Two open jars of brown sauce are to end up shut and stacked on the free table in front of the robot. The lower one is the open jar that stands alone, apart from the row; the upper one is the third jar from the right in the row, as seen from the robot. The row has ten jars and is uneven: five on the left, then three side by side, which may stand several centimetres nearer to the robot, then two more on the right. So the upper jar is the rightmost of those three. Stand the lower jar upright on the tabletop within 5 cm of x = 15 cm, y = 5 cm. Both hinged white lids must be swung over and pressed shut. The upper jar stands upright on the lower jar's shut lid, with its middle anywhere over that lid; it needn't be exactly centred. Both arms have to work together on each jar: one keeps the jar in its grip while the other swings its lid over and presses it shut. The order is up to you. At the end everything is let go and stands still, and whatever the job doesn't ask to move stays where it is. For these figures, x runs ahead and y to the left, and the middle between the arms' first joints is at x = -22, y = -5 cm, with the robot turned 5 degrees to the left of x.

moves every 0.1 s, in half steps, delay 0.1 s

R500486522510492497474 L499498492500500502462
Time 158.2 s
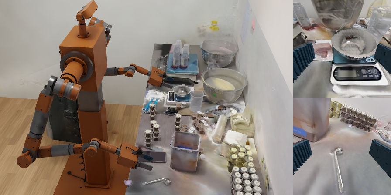C535 R504806536593536488500470405089e357789533 L539809729592538490489500401088e396801746

R500472542522486496474 L501488486502500504462
R501456572536476495483 L499482470503498508472
R503444598545468492495 L498478456501498510484
R509458612529472493500 L499476444501498512500
R513480619512480497500 L500474440501498514500
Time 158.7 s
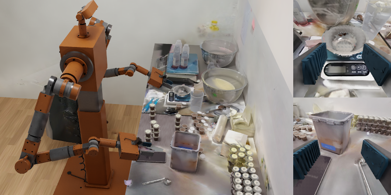C535 R504796555594530516518497402063e360786520 L538809721588547491490500400051e401802739

R519490631506484497500 L506478437501498512500
R521496637504484498500 L510482437501500512500
R523498638504484498500 L512492437501500514500
R523500638502484498500 L518494438501500512500
R523500638502486498500 L521500444501500512500
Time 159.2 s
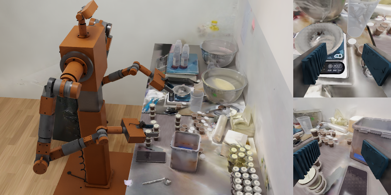C535 R509794593590527534535500406063e374797535 L539807703579561493491500400051e414803719

R523498640502486496500 L523502448501500512500
R521498641504484498500 L526508459501500508500
R519500641504484498500 L527512469500500504500
R522502628502488498500 L530518479500498504500
R521508615500490500500 L531522485
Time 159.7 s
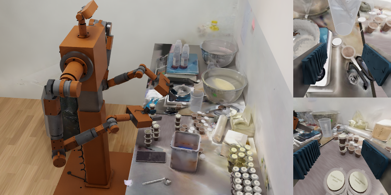C535 R514795625586525545546500411063e385802554 L544811692574567493490500401051e424801710

R522512600 L531520487
R523516592 L527520489502500502500
R517516575 L520512496
R511512555 L516504498
R507506527 L508500503
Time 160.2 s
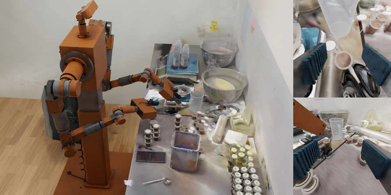C535 R519798648585525547549500413063e391802572 L550817688572569493490500401051e428801708

R503502510 L505496506
L503494506
L502494504
L502494504
L505494506
L505494506
L502496504
L500498504
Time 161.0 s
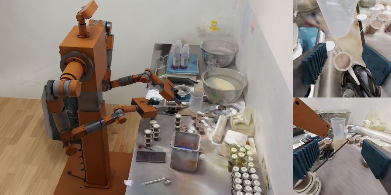C535 R519799651584525548549500413063e392802574 L550817688572569493490500400051e428801709

L502496504
L502498502
hold
L502512502
L504528504500496500500
L503532506
L500532504
L500526502
L500522502
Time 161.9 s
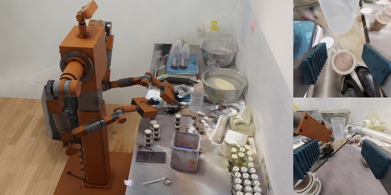C535 R519799651584525548549500413063e392802574 L551823688573568494492500400051e427801709

L500510502
hold
hold
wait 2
L500500502500500500494
L498502502500500500494
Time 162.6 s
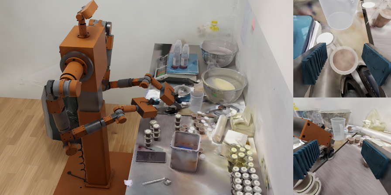C535 R519799651584525548549500413063e392802574 L551826689573569494492500400049e426801710

L498502502500500500487
L500500500500500500487
L500500500500500500487
L500500500500500500487
L498476498500500500494
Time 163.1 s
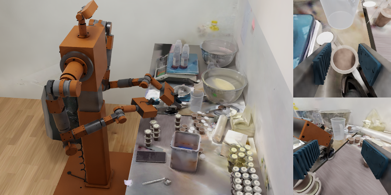C535 R519799651584525548549500413063e392802574 L551826689573569494492500400037e426801710

L496452496500500500494
L491442489500506498494
L488438481500514498504
L478444458500536500500
L472446438500556498500
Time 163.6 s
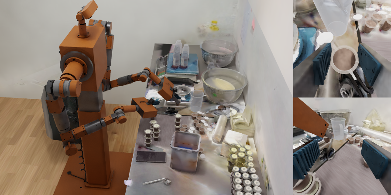C535 R519799651584525548549500413063e392802574 L548814685571569487483500402037e429801710

L468448435500562498500
L468450435502562498500
L470450435502562498500
L470450437500562498500
L468452439500558498500
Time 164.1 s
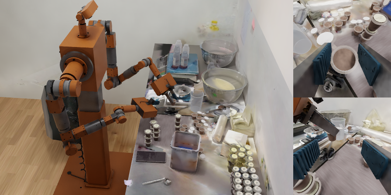C535 R519799651584525548549500413063e392802574 L538802666552569449431499427036e444801725

L466458441502556498500
L454476444500548498500
L445492447500540498500
L450502461500522500500
L463500475500508500500
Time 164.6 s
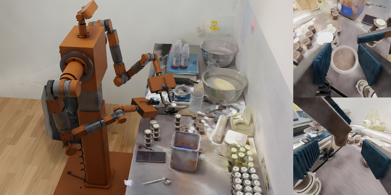C535 R519799651584525548549500413063e392802574 L526795652526568431407500464036e458798732

L479500488
L494500497
hold
hold
R506502501500500500484
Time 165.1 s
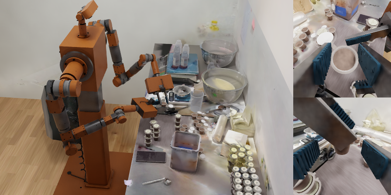C535 R519799651584525548549500413063e392802575 L522795649524568431406500467036e457798731

R513504505500500500484
R515504507500500500492
R515502507
R508500503
hold
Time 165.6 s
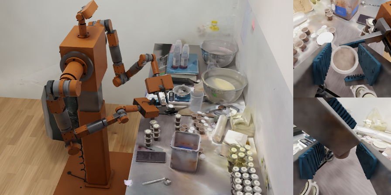C535 R522800652584525548549500413047e394802575 L522795649524568431406500467036e457798731

hold
hold
R500500500500500500491
R500500500500500500491
R500500500500500500482
R500500500500500500482
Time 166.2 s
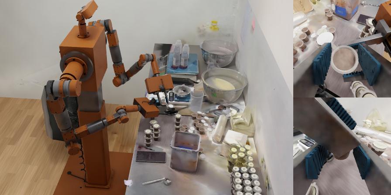C535 R522800652584525548549500413036e395802575 L522795649524568431406500467036e457798731

R500500500500500500482
R500500500500500500491
R500500500500500500491
R500500500500500500491
hold
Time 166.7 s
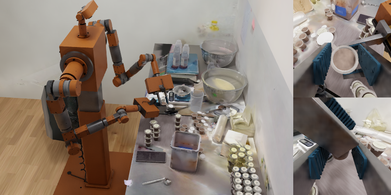C535 R522800652584525547549500413034e395802575 L522795649524568431406500467036e457798731

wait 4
L500500500500500500514
L500500500500498500513
L500500500500500500507
hold
hold
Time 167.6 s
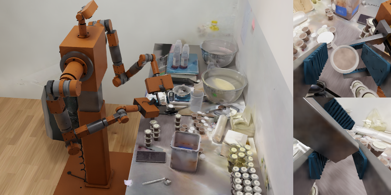C535 R522800652584525547549500413034e395802575 L522795649525568431406500466049e457798731

hold
L495486513
L490472525
L500470524502508498500
L510476521502518498500
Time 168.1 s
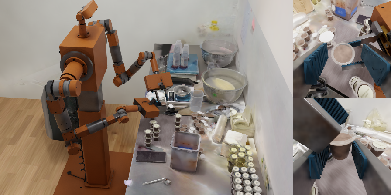C535 R522800652584525547549500413034e395802575 L520791652523568430405499468048e460796733

L531486513504540500500
L547496506506556499500
L559496508506558497500
L557496507506558499500
L557496507506558499500
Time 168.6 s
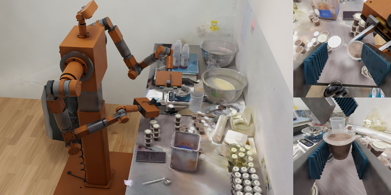C535 R522800652584525547549500413034e395802575 L530790655488571430402500517048e484781740

L555494503504560498500
L538504502504540498500
L522512500502518500500
L508512499500508500500
hold
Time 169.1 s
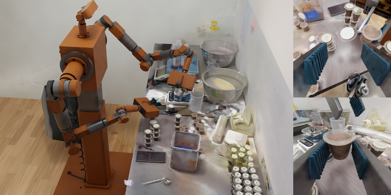C535 R522800652584525547549500413034e395802575 L539792656468572439411500546048e500765738

hold
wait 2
L500500498500500500491
L500502496500500500491
L497528492500500500482
L493552491500500502482
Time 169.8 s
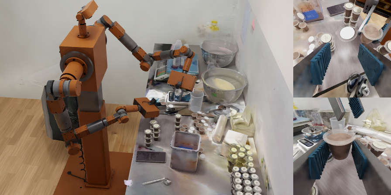C535 R522800652584525547549500413034e395802575 L539793655468572439412501547036e500766737

L488554483502500502482
L486544475502500500485
L483524471500500500488
L483508473498500500492
L490484479
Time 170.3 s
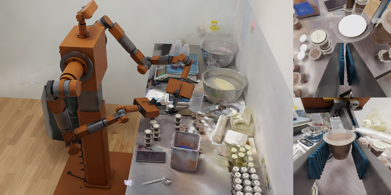C535 R522800652584525547549500413034e395802575 L536803650468573439412500547002e497770734

L495466486
L493456489
L489452487
L477454492
L466458497
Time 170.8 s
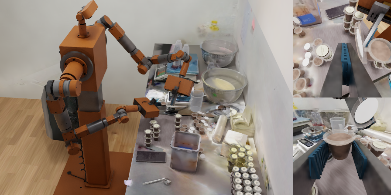C535 R522800652584525547549500413034e395802575 L533793646468572439412500547000e497769732

L461474508
L457488516
L462502518
L465512517
L477518512
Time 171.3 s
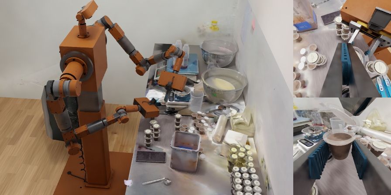C535 R522800652584525547549500413034e395802575 L523788648468572439412501547000e494773734

L487520507
L494518503
L498516502
L500508500
hold
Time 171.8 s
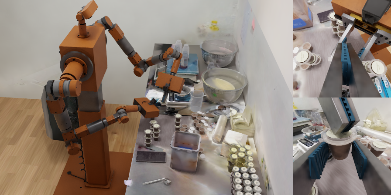C535 R522800652584525547549500413034e395802575 L520792650468572439412501547000e491776736

L505474512
L512450523
L511466513
L504490504
hold
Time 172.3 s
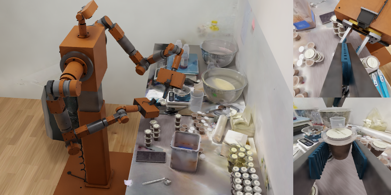C535 R522800652584525547549500413034e393802576 L522786652468572439412501547000e493773737

hold
R475504488500510500490 L502506502502502502500
R450506477500520500490 L502510504
R433522474502524502490 L507520507502504500500
R433532472502528502490 L509526511502506498500
R452562482502516504490 L512534517502508498500
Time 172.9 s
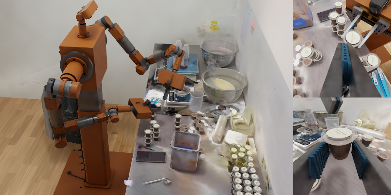C535 R513801647591523534536499407034e377796585 L522790654466573441413500550000e493773738

R473584493 L514540519504510498500
R487594493 L514538519504510498500
R492596497 L513532515504508498500
R496580496 L511526513502506500500
R496562496 L509522509502506500500
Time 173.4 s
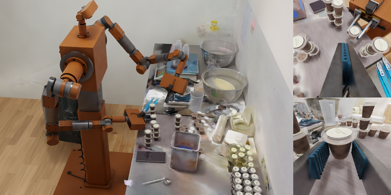C535 R507825645592525531532501405034e369793586 L526800658462575446418500557000e494772739

R498538498 L507516507
R500526500 L503510506
R502512500 L500504502
R500504500
hold
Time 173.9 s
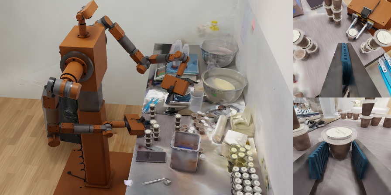C535 R507831645592525531532501405034e371794585 L527802659462576447419500558000e495772739

hold
R500500500500500500525
R500500500500500500525
R500500500500500500518
R500500500500500500506
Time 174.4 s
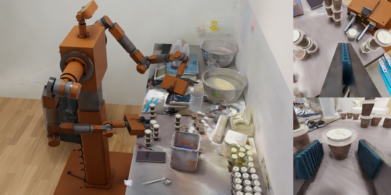C535 R507831645592525531532501405055e371794585 L527802659462576447419500558000e495772739

hold
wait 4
R500474500497500506500
R498450500495500513500
R498426500495500515500
R498416500494500519500
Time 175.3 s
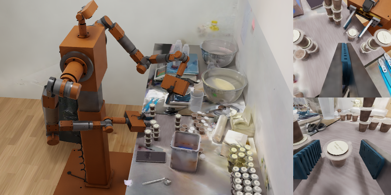C535 R507824644590532530532500405057e370792588 L527802659462576447419500558000e495772739

R509414493491498527500
R521418488489494533500
R542420476486490538500
R553428469482486544500
R568442453482482540500e712506534
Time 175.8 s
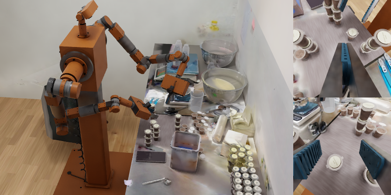C535 R510807641572563529538499408057e385788603 L527802659462576447419500558000e495772739

R575460441479476536500e733512482
R583482420475472535500
R582492416475470535500
R575504425477474530500e680470425
R572510435479476528500e649464421
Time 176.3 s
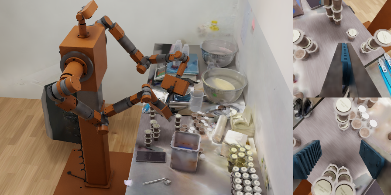C535 R527803624536589527560499420057e437786601 L527802659462576447419500558000e495772739

R558526452487486515500
R550530475
R537548488
R537554492
R532546495
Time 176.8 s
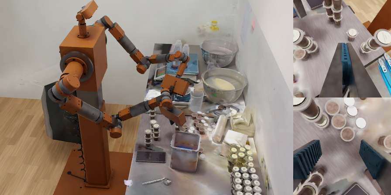C535 R542814615525594522567500425057e455782590 L527802659462576447419500558000e495772739

R526538498
R514520499
R502506498
hold
hold
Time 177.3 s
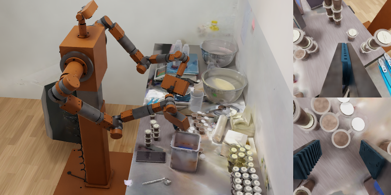C535 R545818615525594522567500426057e456782588 L527802659462576447419500558000e495772739

R502518504500504500491
R505536506500508500491
R505540508
R507536507
R507526505
R505520506
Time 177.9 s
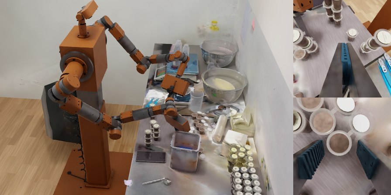C535 R547826616526594521564499423049e455783588 L527802659462576447419500558000e495772739

R502510504
hold
hold
hold
R498502500500500502494
R498504500500500500494
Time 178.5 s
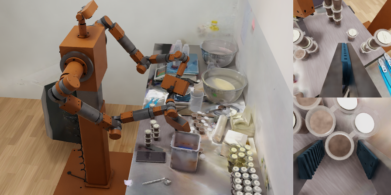C535 R548828617526594521564500423047e454783588 L527802659462576447419500558000e495772739

R500502500500500500487
R498500500500500500487
R500500500500500500487
R500502500500498500487
R495488494500498500494
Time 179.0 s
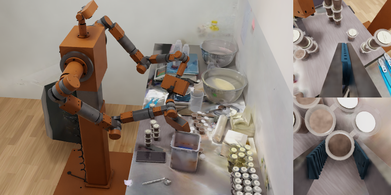C535 R548828617526594521564500423037e454783589 L527802659462576447419500558000e495772739

R489476489500500500494
R487450491500500500494
R485428493500500500504
R482416502
R473412511
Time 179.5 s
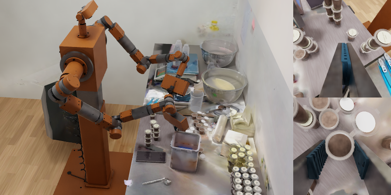C535 R543815615525594521564501423037e454783590 L527802659462576447419500558000e495772739

R449426539
R428440563
R411470579e451514535
R405492581e440522528
R403516576
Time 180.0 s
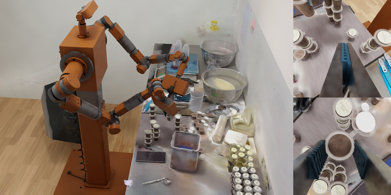C535 R524802630526594521564500423037e447783598 L527802659462576447419500558000e495772739

R405524573
R429532553
R453532535e465522487
R472536519e481524474
R483542510
